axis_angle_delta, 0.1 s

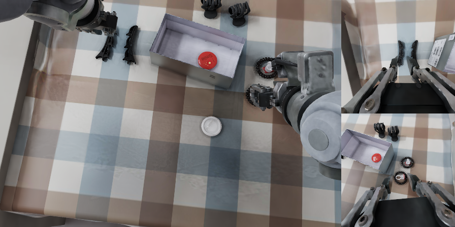R 503 -199 68, 48 13 -87, 26 -97 0, 45. L 591 148 58, 25 -2 -97, -5 -100 0, 24. Camera 247 -39 745, 25 4 -97, 11 -99 -1

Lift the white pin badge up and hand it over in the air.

right position: -2.4 2.8 0.1; rotation: -0.28 0.96 0.00 8.4; gripper: 5.4
left position: 0.0 0.0 0.0; rotation: -0.14 -0.82 0.55 0.1; gripper: 2.4
